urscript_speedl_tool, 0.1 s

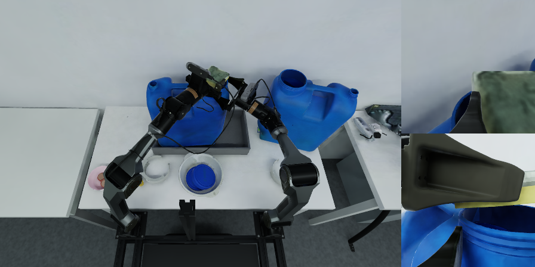R 96 613 575, -84 -18 52, 53 -1 85, 100. L 62 562 575, 59 16 79, 80 0 -60, 72. Camera 996, 2 86 51, 100 -2 0

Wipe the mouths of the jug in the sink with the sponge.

speedl(in_tool([0.000, 0.000, 0.000, 0.00, 0.00, 0.00]), a=5) # right
rq_move(51) # right
speedl(in_tool([0.016, 0.075, 0.077, 0.04, -0.03, 0.11]), a=5) # left
rq_move(99) # left
